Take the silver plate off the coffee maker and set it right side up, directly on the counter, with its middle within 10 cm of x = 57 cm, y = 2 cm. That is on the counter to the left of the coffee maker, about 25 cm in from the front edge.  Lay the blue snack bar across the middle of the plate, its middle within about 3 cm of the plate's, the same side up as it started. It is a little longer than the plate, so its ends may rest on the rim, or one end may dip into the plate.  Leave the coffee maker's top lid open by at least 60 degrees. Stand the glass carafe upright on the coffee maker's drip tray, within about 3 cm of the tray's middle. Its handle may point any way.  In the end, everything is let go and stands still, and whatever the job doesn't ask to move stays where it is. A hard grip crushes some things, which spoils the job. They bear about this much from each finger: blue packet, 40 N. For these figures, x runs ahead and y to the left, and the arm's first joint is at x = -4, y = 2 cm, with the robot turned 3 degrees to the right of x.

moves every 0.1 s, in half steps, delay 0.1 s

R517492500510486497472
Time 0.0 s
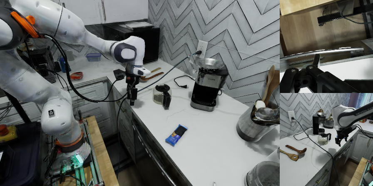C535 R484626400487594470473526593088e398518361

R535486498519474494472
R550478497527462491474
R556472493532458488485
R556472493535456487494
R551472493536454488500
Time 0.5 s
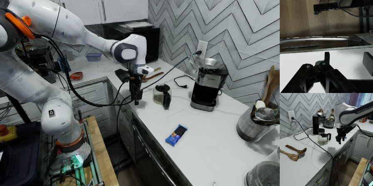C535 R492623400494598479458517589059e398518359

R549476499536454488500
R549476501536452488500
R549478505536452488500
R549480505536452488500
R551480506536454488500
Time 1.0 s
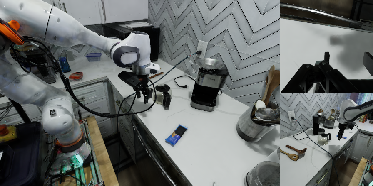C535 R504619400504600502433502574060e396519352

R553482507536454488500
R554482509536454488500
R558482511536452488500
R562482512536452488500
R568482512535454487500
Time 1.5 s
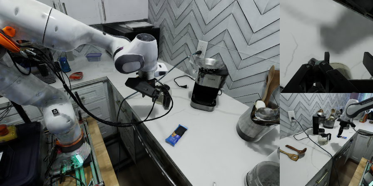C535 R512617400507596526415492552060e401519347

R572484514535454487500
R576486513533454487500
R578488514533454487500
R578490514531454486500
R574490513530452488500
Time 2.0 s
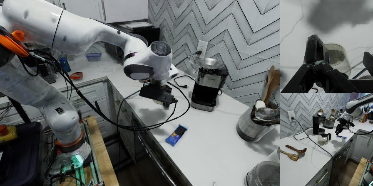C535 R523615402504588548404491525060e411519346

R572490514529452490500
R570490513529454490500
R568492512525458490500
R560494510521464491500
R547496507512474492500
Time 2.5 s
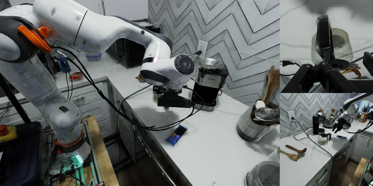C535 R532614405495578563400494500060e423519353

R540496506509478493500
R534494506510480495500
R530492505512482496500
R531494503512482496500
R532494501511482493500
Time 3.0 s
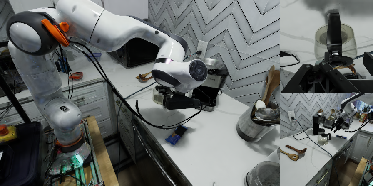C535 R537614406490574567401497488060e432520363

R532494501511482493500
R526494499508486495500
R518494496505490498500
R515494495504494500500
R510492495
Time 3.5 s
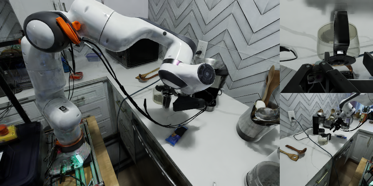C535 R540615407486572568402499481060e438522369

R508490495
R507490494
R507490494
R505494498
hold
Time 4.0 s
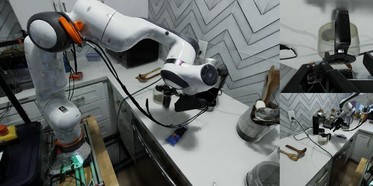C535 R541613406485570570402500480060e439523370

hold
hold
hold
hold
hold
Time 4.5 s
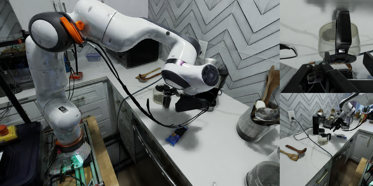C535 R541613406485570570402500479060e440523371

hold
R490520522
R484538539
R482544542
R484554543
R489556536
R493552531
R497538520
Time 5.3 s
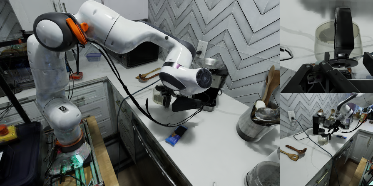C535 R539620414483569570402499478060e440524373

R498534516498502495500
R499528515498502495500
R497528514498502495500
R497528514
R497528514
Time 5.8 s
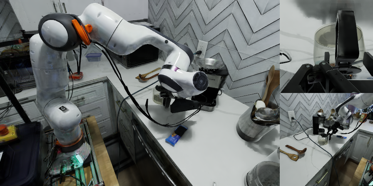C535 R538624417483569570403499477060e441525375

R498528512
R498528512
R498522510
R500518506
R499512504
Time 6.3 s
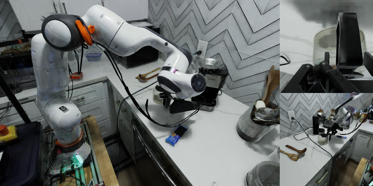C535 R538627419483570570403499477060e442525376

R499510502
R499510502
R499510502
R497506503
R497502503
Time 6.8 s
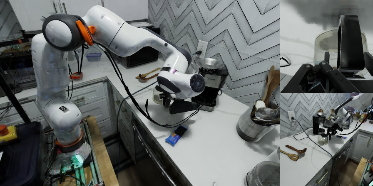C535 R538629419484571569402500478060e442525377

R496496500
R496492500
R498492499
R498494499
hold
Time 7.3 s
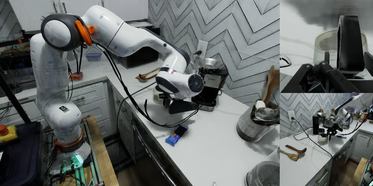C535 R538629419485570569402501479060e442525376

hold
hold
hold
hold
R501502498500500500460
R501502498500500500460
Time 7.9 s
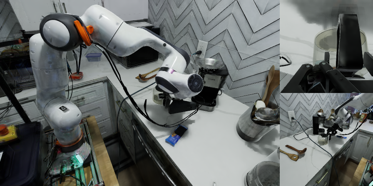C535 R537628419485570570402501479058e441525376

R501502498500500500460
R501502498500500500460
R501502498500500500463
R500502500500500500471
R500502500500500500471
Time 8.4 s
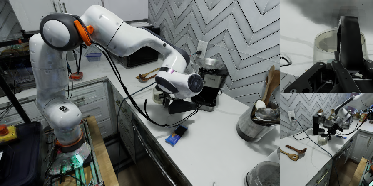C535 R537628419485570570402501479029e441525375

R500502500500500500471
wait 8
R510476485500504500490
R519450466500508500490
R530430447500512500490
R539410435499516502490
R546406427501520503490
R547410424503522503490
